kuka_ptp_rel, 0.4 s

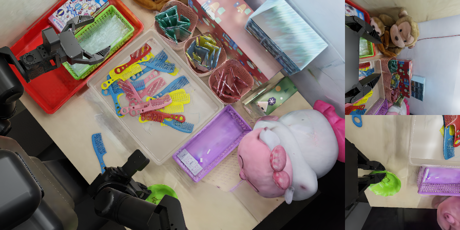R joints -120 -27 150 -154 -159 -27 -73, 225 -223 55, 18 -44 -88, 8 -89 46, 6. L joints 3 9 9 -158 16 77 -4, 469 221 226, 94 -17 -29, -17 -98 1, 94. Camera 400 -159 1262, 5 6 -100, 76 -66 0

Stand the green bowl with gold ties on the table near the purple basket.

R: PTP_REL {A1 1.25, A2 1.98, A3 1.16, A4 0.88, A5 0.42, A6 -1.69, A7 1.28}
R: GRIP(0.0)
